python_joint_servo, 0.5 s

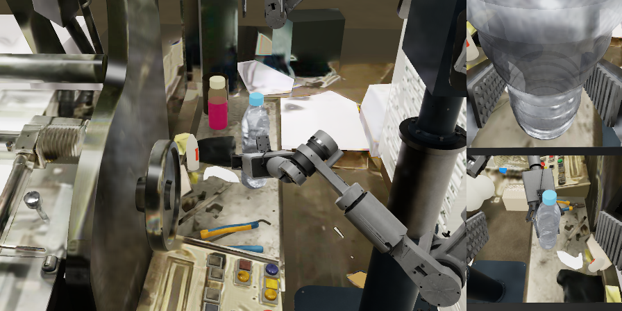R joints -39 87 110 -113 84 120 -19, 375 -62 379, -2 81 -58, 100 3 0, 79. L joints 70 98 -83 -108 -55 73 39, 383 100 93, 20 -86 -47, -97 -23 0, 55. Camera 381 1021 699, 5 -84 -55, -100 -6 0
right.servo_j([-0.675, 1.514, 1.921, -1.972, 1.461, 2.094, -0.337])
right.gripper.move(0.079)
left.servo_j([1.217, 1.707, -1.444, -1.887, -0.963, 1.270, 0.677])
left.gripper.move(0.055)

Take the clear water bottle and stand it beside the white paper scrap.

right.servo_j([-0.676, 1.518, 1.915, -1.969, 1.459, 2.094, -0.338])
right.gripper.move(0.081)
left.servo_j([1.231, 1.690, -1.422, -1.882, -0.973, 1.235, 0.680])
left.gripper.move(0.044)
